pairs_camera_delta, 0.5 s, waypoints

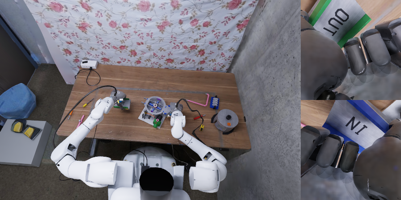R 148 93 1312, -4 52 85, -45 75 -48, 77, tips -70 -121 229, -69 -217 230, -21 -142 134, -1 -145 130, 17 -145 120. L -218 29 1317, -23 49 84, 8 -85 52, 78, tips -88 124 216, -90 221 214, -35 150 115, -15 151 116, 7 157 113. Camera 1264, 2 -51 -86

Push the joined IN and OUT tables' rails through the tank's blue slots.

R: position x=+2 y=-7 z=+4 rotation rx=+0.2 ry=-3.7 rz=-6.6 grip=-43 thumb thumb_x=+0 thumb_y=+0 thumb_z=+0 index index_x=+0 index_y=+0 index_z=+0 ring ring_x=+0 ring_y=+0 ring_z=+0 | L: position x=+0 y=+0 z=+0 rotation rx=+0.2 ry=-0.8 rz=-0.1 grip=-43 thumb thumb_x=+1 thumb_y=+0 thumb_z=+0 index index_x=+0 index_y=+0 index_z=+0
